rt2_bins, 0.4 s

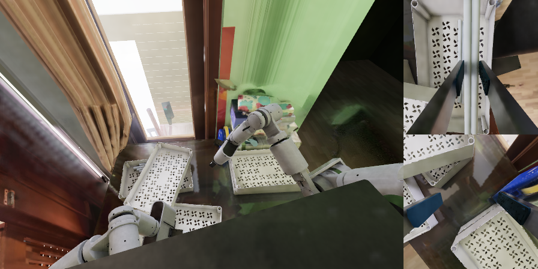R 474 -183 176, 27 26 -93, 69 -73 0, 94. L 208 51 111, -8 -31 -95, -94 34 -4, 23. Base. Head -16 52. Camera 59 -16 853, 63 -15 -76, -26 -97 -3

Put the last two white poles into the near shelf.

0 128 128 128 128 128 128 0 124 136 70 129 119 126 199 128 128 128 128 128
